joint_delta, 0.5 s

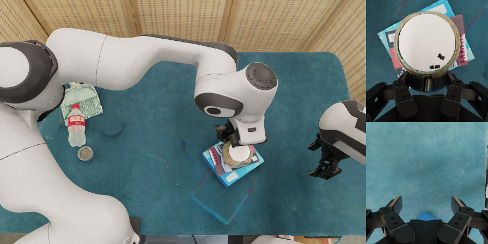R joints -14 -15 -6 -161 6 132 28, 299 -338 124, -17 18 -97, -97 12 20, 80. L joints -142 -71 94 -131 72 107 31, 347 -99 100, -9 -2 -100, -26 97 0, 55. Camera 79 35 871, 36 4 -93, 14 -99 1

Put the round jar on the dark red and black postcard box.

R500500500500500500500501 L502500495499495496500525
